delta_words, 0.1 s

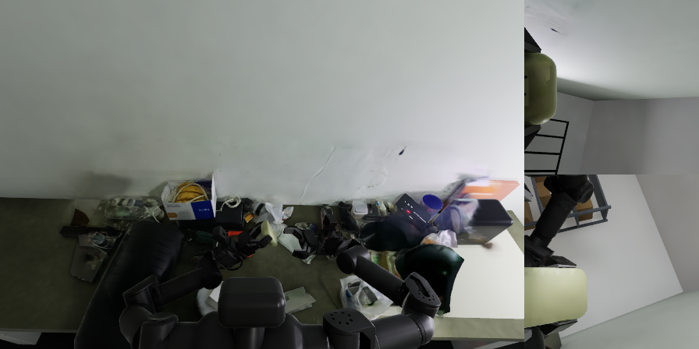R 105 884 466, -95 -30 -12, -21 28 94, 106. L 40 866 497, 79 -58 22, 8 -26 -96, 63. Camera 1206, 2 74 67, 100 -2 0

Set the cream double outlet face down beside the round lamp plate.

R right 5 down 19 away 27 tipaway 3 cw 5 tipright 12 open 1 L close 41
